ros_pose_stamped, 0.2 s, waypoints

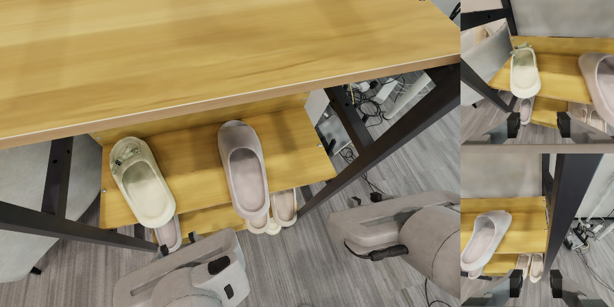R 341 -245 817, 64 0 -77, -1 -100 0, 31. L 347 102 773, 68 15 -72, 20 -98 -2, 44. Camera 290 12 1216, 44 -9 -89, -22 -98 -1
right_pose: {position: {x: 0.3409, y: -0.2452, z: 0.8174}, orientation: {x: 0.939, y: -0.003, z: 0.343, w: 0.001}}
right_gripper: {position: 0.0309}
left_pose: {position: {x: 0.3469, y: 0.1017, z: 0.7733}, orientation: {x: -0.923, y: -0.091, z: -0.372, w: 0.045}}
left_gripper: {position: 0.0441}

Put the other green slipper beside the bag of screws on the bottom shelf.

right_pose: {position: {x: 0.3409, y: -0.2452, z: 0.8174}, orientation: {x: 0.940, y: -0.003, z: 0.342, w: 0.002}}
right_gripper: {position: 0.0317}
left_pose: {position: {x: 0.3772, y: 0.1056, z: 0.7804}, orientation: {x: -0.913, y: -0.099, z: -0.392, w: 0.060}}
left_gripper: {position: 0.0455}
